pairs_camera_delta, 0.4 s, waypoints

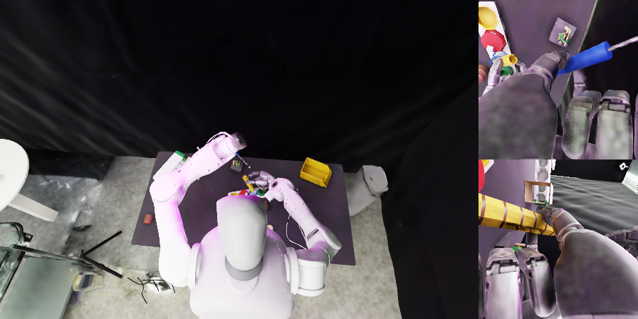R 44 116 1366, -96 20 21, -12 38 -92, 21, tips -42 -81 197, -42 -111 197, -25 -78 97, -4 -80 91, 14 -84 82. L -27 -45 1308, -32 29 90, 58 -69 43, 14, tips -39 90 190, -40 114 191, -22 83 95, -3 85 90, 15 90 78. Camera 1357, -1 -50 -87

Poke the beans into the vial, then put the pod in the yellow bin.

R: position x=+0 y=+0 z=+0 rotation rx=+0.0 ry=-0.1 rz=+0.0 grip=-17 thumb thumb_x=+0 thumb_y=+1 thumb_z=+0 index index_x=+0 index_y=+1 index_z=+0 ring ring_x=+0 ring_y=+0 ring_z=+0 little little_x=+0 little_y=+0 little_z=+0 | L: position x=-13 y=+19 z=+7 rotation rx=+1.9 ry=-0.1 rz=+13.0 grip=-14 thumb thumb_x=+0 thumb_y=+0 thumb_z=+0 index index_x=+0 index_y=+0 index_z=+0
